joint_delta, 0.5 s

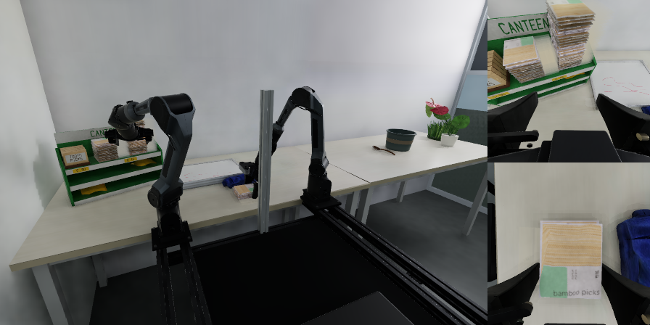R joints 41 101 -32 55 20 -100, 171 -74 11, 1 34 -94, 100 -4 0, 92. L joints 35 67 -45 -49 41 65, 305 386 252, 77 -2 -64, -5 -100 -2, 99. Camera -714 328 519, 86 -36 -36, -38 -93 1

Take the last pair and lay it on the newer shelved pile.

R496490498480507524472 L309522522460631692501
